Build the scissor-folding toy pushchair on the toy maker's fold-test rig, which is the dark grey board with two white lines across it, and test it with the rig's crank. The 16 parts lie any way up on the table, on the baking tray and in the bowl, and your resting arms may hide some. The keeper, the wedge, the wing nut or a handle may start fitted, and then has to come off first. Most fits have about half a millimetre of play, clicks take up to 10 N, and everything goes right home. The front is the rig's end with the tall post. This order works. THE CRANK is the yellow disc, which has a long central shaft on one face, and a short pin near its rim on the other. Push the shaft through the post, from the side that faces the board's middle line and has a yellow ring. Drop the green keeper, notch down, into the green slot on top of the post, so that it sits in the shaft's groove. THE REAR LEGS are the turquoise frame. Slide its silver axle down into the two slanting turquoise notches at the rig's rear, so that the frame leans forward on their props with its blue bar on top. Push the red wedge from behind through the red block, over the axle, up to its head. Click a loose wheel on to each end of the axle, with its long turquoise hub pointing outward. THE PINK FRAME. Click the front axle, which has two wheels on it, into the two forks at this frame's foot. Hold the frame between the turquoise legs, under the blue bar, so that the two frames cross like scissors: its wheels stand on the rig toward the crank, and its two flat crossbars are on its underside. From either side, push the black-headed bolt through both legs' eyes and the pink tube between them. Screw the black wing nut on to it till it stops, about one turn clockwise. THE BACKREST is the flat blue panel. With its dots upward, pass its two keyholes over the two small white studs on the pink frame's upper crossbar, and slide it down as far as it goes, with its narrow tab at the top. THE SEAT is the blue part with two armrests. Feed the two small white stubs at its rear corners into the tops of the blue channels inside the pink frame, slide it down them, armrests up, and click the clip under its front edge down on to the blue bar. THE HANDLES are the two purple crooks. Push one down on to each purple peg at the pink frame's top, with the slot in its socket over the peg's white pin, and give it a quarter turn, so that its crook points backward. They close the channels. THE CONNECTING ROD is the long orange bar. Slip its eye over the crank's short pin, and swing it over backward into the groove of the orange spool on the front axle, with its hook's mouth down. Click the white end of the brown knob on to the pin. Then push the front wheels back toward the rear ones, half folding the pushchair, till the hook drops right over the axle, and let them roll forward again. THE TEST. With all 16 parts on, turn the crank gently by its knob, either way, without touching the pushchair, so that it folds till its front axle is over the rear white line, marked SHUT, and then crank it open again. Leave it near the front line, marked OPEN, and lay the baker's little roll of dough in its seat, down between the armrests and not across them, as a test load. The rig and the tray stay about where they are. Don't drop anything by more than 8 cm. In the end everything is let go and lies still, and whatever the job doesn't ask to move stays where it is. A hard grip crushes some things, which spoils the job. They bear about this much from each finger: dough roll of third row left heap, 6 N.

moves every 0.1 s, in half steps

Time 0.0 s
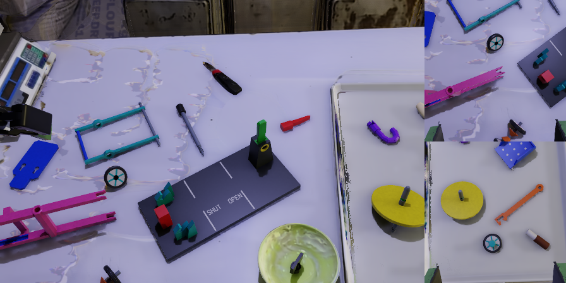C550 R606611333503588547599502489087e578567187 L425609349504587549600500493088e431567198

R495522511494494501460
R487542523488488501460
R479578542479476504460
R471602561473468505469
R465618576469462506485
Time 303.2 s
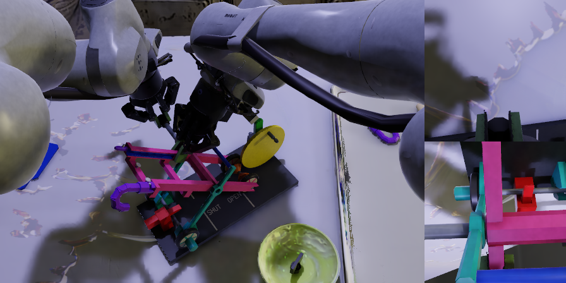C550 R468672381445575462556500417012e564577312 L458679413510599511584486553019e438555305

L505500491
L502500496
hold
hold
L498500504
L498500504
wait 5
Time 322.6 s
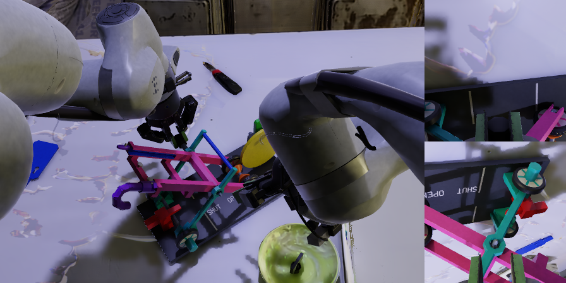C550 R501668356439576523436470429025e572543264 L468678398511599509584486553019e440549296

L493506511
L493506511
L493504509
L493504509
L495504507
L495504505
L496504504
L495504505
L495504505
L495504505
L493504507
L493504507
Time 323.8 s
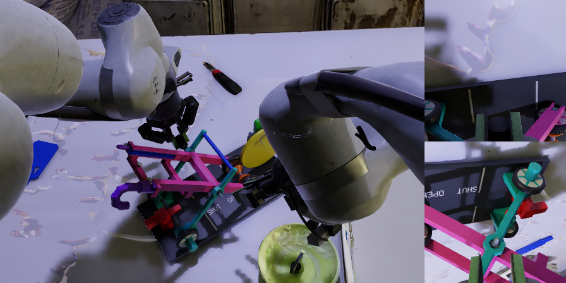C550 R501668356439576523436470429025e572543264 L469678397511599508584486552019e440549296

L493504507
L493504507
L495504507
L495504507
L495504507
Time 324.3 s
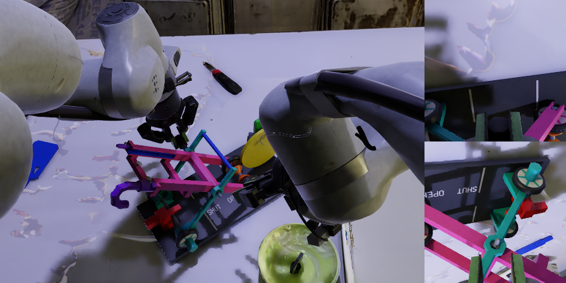C550 R501668356439576523436470429025e572543264 L468678397512599508585486551019e440549296

L495504507
L495504505
L495504505
L500502504
hold
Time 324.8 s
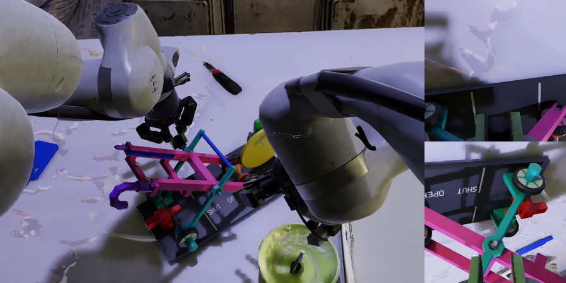C550 R501668356439576523436470429025e572543264 L468679398512599507585486551019e440550296

L502498502
L502498502
L504498498500498500490
L509498493
L509498491
L510498487500494500490
L512498483
L514498480500494500490
L517498478500494500490
L519498474500494500490
L519498472500494500490
L520498468500494500490
L522498468500494500490
L522498466500494500490
L522498466500494500490
L522498466500494500490
L522498466500494500490
L522498466500494500490
L522498466500494500490
L522498466500494500490
L522498466500494500490
L522498466500494500490
L522496466500492500490
L522492466500492500490
L522492466500490500490
L522490466500490500490
L522490466500490500490
L522490466500490500490
L520490468500492500490
L520492468500492500490
L517492472500494500490
L512492483502494500490
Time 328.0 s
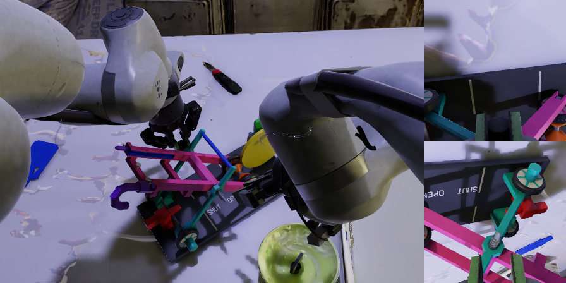C550 R501668356439576523436470429025e572543264 L470679394511599506584487552019e440549295

L505494495
L500496496
L500496498
hold
hold
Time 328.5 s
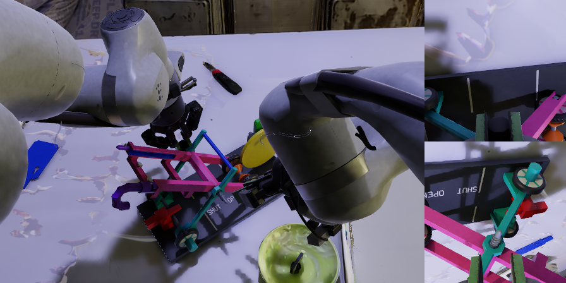C550 R501668356439576523436470429025e572543264 L471678394512599508584486553019e440548293

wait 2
R507506493505486493500
R514514486510470487500
R525524477514450480500
R536532468517436474500
R544538465520426470500
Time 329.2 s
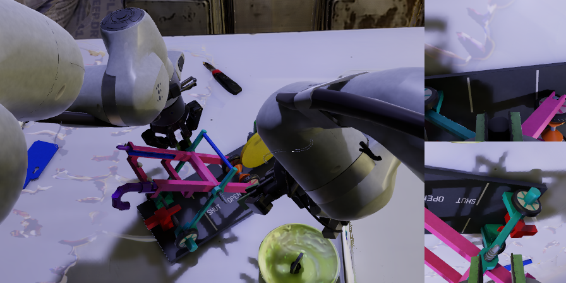C550 R504670353443581513453481414025e573543264 L471678393512599508583486554019e440548293

R547540461522422470500
R545540461524422471500
R543540461524422471500
R543540461524420469500
R543538463522420468500
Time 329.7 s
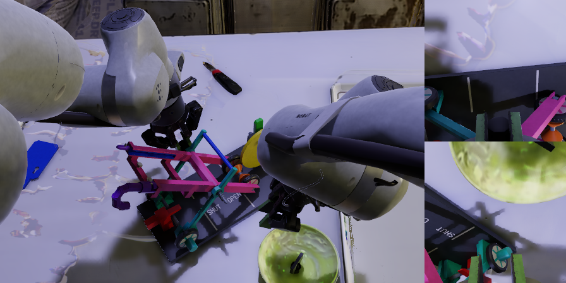C550 R512677347457591500499499400025e573543265 L471678393511599508583486554019e440548293

R543536463522420470500
R542536465522420470500
R542536465522420470500
R540536464522418470500
R538536464524418471500
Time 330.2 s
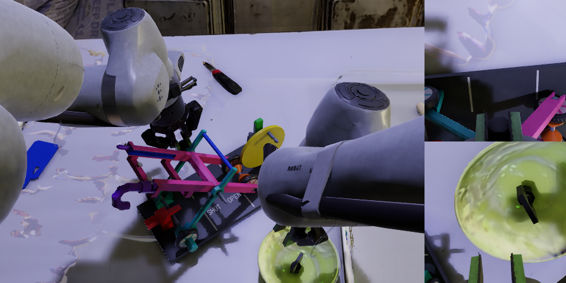C550 R519683342477597495543506410025e573543265 L471678393511599508583486554019e440548293

R534536464523418473500
R528532467523426477500
R522528470521434478500
R511516479516456488500
R500506486511474495500
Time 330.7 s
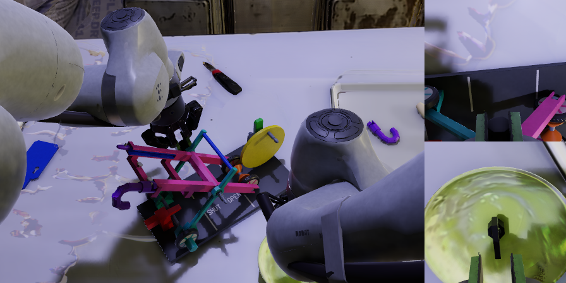C550 R527689336495600499578503438025e573543265 L471678393511599508583486554019e440548293

R493500493508484499500
R492496497508490501500
R492496497508492501500
R492496497506492501500
R495496495506494501500
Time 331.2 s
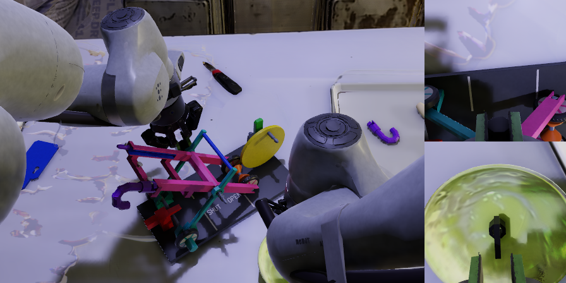C550 R526689336495600500581504441025e573543265 L471678393511599508583486554019e440548293

R498496496
R502496498
R506494501
R506494501
R504496502
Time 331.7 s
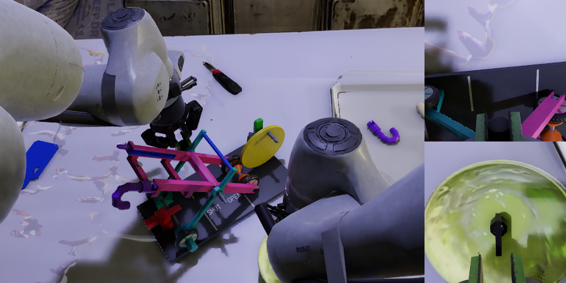C550 R525689336495600502582505443025e573542264 L471678393511599508583486554019e440548293

R504498500
hold
hold
hold
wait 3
R498524500496502500500
